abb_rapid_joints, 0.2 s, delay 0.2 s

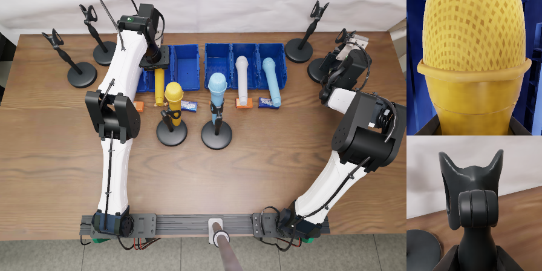R joints -22 129 75 37 -1 0, 568 -473 129, 89 -35 -28, -36 -93 1, 24. L joints -9 153 150 -75 2 -12, 544 159 81, 19 -6 -98, 5 -100 7, 34. Camera 57 -4 791, 30 1 -95, 0 -100 -1
T_ROB_R: MoveAbsJ [-21.6,128.6,74.9,37.2,-0.7,-0.1], vmax, fine, tool0;
T_ROB_R: g_MoveTo 24.4;
T_ROB_L: MoveAbsJ [-9.4,153.1,150.0,-75.4,2.0,-11.6], vmax, fine, tool0;
T_ROB_L: g_MoveTo 34.2;

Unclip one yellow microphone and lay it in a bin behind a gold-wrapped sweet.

T_ROB_R: g_MoveTo 0.0;
T_ROB_L: MoveAbsJ [-9.4,152.8,148.4,-76.0,1.9,-11.6], vmax, fine, tool0;
T_ROB_L: g_MoveTo 0.0;
